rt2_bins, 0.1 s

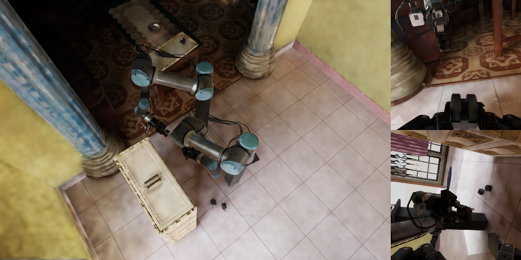R 375 -158 385, -45 86 -25, 22 -16 -96, 72. L 296 5 329, 36 -78 -51, -93 -28 -23, 37. Camera 540 727 2162, -19 -41 -89, -91 42 0

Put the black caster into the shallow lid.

0 120 142 121 133 127 130 46 128 128 128 128 128 128 254
